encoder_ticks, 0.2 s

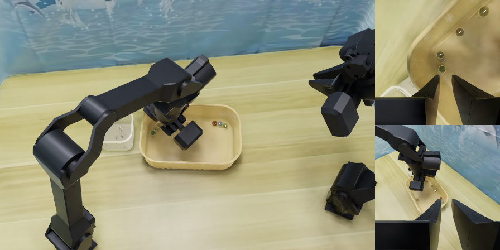R joints -8 48 91 -80 1 0, 120 -186 374, 55 57 -61, 72 -69 1, 13. L joints -2 104 77 -62 -17 1, 249 83 77, 23 18 -96, -75 -59 -29, 15. Camera -226 89 935, 47 -7 -88, -16 -99 -1
1953,2598,3084,1134,2062,2052,13,2029,3235,2924,1342,1854,2061,15

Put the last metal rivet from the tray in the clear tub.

1946,2611,3084,1134,2056,2051,14,2035,3240,2908,1366,1856,2071,15
